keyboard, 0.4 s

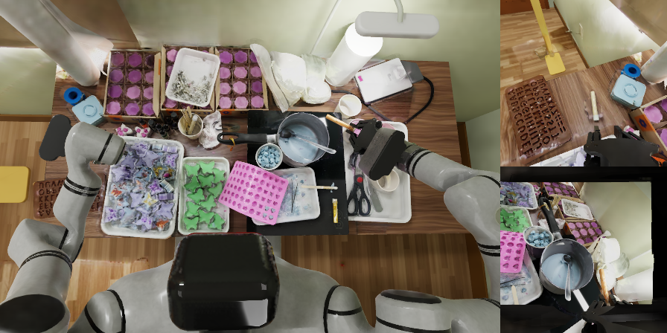R 311 681 210, -26 79 56, 40 -43 81, 12. L -362 820 184, -39 90 19, 36 -4 93, 32. Camera 896, 7 98 16, 100 -7 0

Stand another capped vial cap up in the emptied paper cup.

R> a112 r11 w26 i10 q25 l15 x12 L> a5 f7 s2 k1 q3
